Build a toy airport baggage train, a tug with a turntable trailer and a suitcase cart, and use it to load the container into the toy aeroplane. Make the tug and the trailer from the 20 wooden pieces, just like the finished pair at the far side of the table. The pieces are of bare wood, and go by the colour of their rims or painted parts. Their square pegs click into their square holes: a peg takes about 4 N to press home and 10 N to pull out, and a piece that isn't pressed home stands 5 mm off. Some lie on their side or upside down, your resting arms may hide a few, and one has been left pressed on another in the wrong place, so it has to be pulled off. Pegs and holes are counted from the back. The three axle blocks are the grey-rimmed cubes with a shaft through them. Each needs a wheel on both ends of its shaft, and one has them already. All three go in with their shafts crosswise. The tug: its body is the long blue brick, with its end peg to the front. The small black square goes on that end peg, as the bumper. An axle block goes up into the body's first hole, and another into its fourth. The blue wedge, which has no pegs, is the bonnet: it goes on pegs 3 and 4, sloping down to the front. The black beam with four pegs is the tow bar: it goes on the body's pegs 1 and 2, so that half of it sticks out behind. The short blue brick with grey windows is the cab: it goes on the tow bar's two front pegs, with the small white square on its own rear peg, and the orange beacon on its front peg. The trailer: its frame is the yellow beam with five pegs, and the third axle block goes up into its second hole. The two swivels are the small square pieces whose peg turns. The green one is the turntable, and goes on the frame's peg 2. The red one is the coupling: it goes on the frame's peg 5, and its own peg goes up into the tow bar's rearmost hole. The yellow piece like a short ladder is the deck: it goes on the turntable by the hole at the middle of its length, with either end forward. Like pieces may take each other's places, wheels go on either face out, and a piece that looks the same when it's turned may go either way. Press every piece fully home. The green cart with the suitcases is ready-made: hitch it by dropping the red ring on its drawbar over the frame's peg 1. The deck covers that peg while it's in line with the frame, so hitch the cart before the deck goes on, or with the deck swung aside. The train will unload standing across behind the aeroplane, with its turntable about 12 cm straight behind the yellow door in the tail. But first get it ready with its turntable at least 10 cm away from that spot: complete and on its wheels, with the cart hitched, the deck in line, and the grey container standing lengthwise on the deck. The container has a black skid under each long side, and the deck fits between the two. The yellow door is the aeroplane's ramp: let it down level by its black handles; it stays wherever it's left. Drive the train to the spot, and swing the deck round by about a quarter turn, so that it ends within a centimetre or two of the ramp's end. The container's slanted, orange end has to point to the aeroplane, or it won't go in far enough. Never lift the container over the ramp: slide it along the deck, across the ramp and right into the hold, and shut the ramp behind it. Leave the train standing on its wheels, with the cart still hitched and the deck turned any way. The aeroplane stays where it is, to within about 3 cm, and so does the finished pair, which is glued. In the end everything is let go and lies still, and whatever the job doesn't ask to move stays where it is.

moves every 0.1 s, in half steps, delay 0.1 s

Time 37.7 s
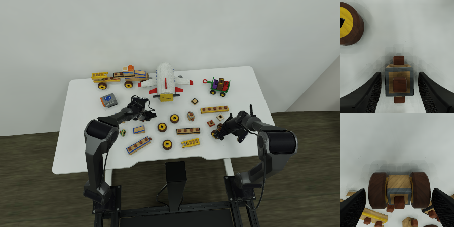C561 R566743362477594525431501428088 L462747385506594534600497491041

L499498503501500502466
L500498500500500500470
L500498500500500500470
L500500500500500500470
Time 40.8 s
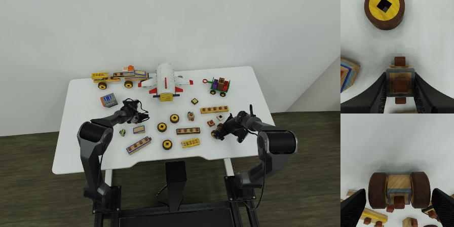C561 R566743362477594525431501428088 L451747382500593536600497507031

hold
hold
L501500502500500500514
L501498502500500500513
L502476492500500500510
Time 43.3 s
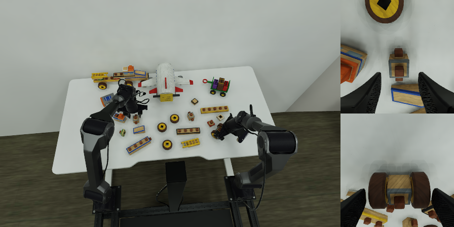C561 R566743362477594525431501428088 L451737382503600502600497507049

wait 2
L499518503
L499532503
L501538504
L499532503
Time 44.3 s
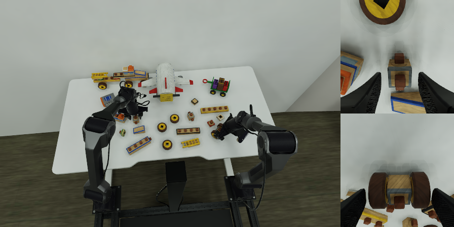C561 R566743362477594525431501428088 L451743382503600501600497507049

L500526500
L500526500
L500522500
L500516500
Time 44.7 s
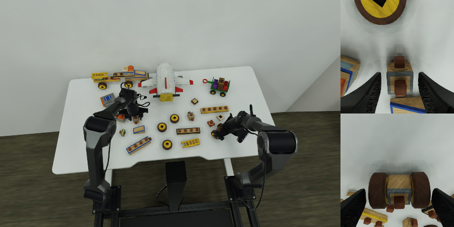C561 R566743362477594525431501428088 L451746382503600501600497507049

L499512498
L499508498
L499508498
L499508498501498502460
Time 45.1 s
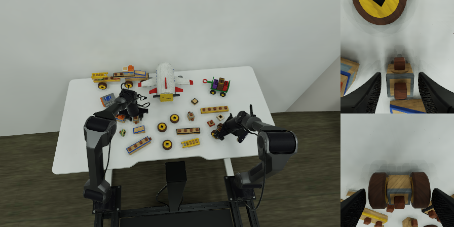C561 R566743362477594525431501428088 L451746382503600501600497507049

L499508498501498502460
L500506500501498502466
L498504501501498502470
L497504499501498502470
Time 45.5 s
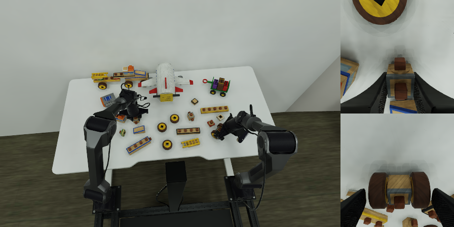C561 R566743362477594525431501428088 L451747382503600501600497507031

L497504499500500500470
L498504501
L499504498
L500504500
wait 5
R484478498504492502500 L499474498
R467456498508484502500 L499444498502500499490
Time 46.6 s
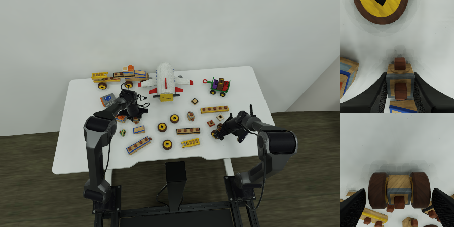C561 R566742362476594525431502428088 L451747382503600501600497508031

R441434494514472503500 L482410498506496498490
R426422489517464503500 L466380503514492496490
R419438486514462503500 L451376506518488495490
R420458488512464499500 L443392501519486497490
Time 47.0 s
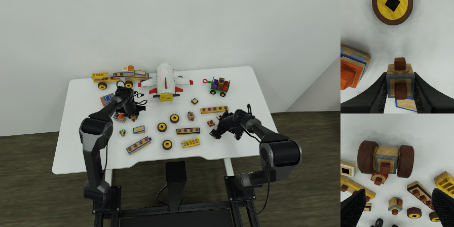C561 R556732361470591528443507418088 L448737383504600506599495510031

R428474490509468499500 L445412496515488497490
R427494495506472498500 L443426490515488497490
R422510499504472499500 L442430488515486497490
R418524499502472499500 L438432486516486499490
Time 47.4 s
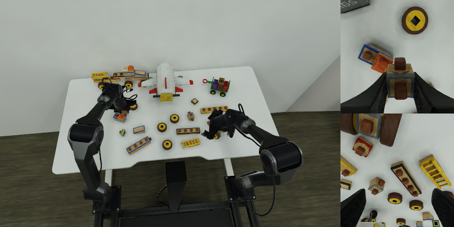C561 R543727359465590527459511409088 L438725383504599514598493517031

R442522503502482499500 L458444494515490497490
R440522506497482499482 L463458495513492498490
R431524508496482501482 L460468493513490498490
R417528505493478500491 L458472492513488498490
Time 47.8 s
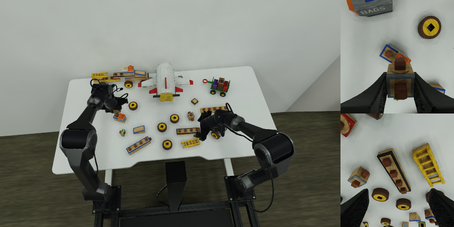C561 R532731359463591521472511405075 L429720381503598520597492523031

R438522500493484500500 L468472495512492499490
R438510500489482502500 L484472498509496499490
R429498501487480502500 L496474501507498500490
R416492500483476504500 L503474501506500498490
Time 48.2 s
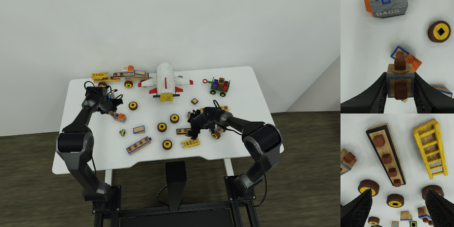C561 R521733361461591514482508402071 L424720380502597523596492527031

R436494494487482502500 L503474501506500498490
R440494492489480502500 L503474501506500498490
R433488494491478501500 L503474501
R421482497494474502500 L503480501
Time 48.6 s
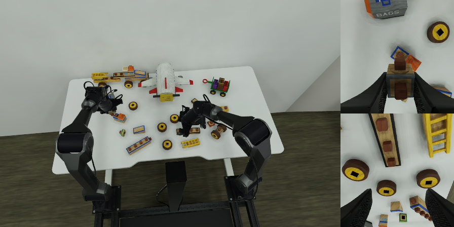C561 R509731361458591504494502400071 L424719380502597525596491527031

R440488496496480501500 L503488501
R440496496499476498500 L502494499
R431504498502472496500
R426506501505470497500
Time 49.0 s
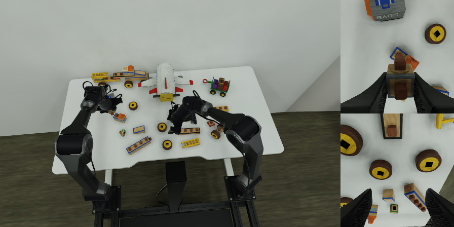C561 R496728362457590498507501400071 L424717380502596526596490527031

R441524513505468489500
R461538524506470484500
R477544527508472483500
R498540526504480485500
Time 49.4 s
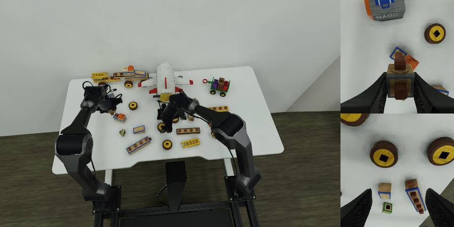C561 R486731365462592494523504403071 L424717380503597526596490527031

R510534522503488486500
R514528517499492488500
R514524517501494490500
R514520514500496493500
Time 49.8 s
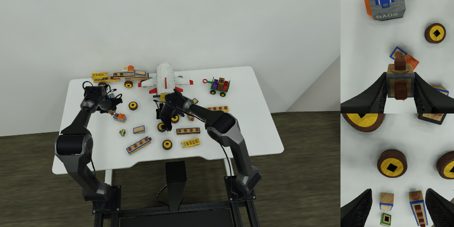C561 R486736368468595493530504405071 L424717380503597526596490527031

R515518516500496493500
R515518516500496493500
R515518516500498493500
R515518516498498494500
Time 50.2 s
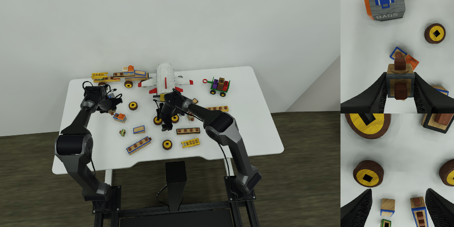C561 R487738370472596493532503405071 L424717380503597526596490527031

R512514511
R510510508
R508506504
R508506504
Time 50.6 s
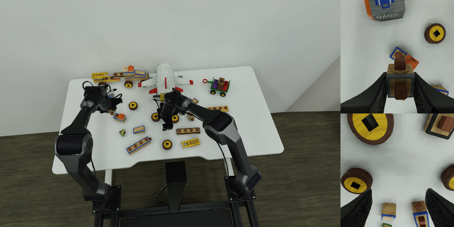C561 R488739371473596493533502405071 L424717380503597526596490527031

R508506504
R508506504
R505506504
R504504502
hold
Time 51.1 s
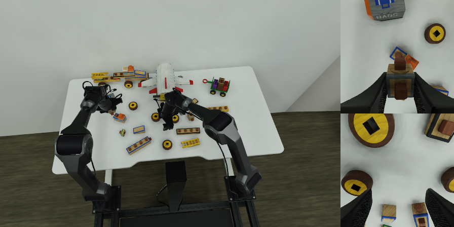C561 R489739371474596492533502406071 L424717380503597526596490527031

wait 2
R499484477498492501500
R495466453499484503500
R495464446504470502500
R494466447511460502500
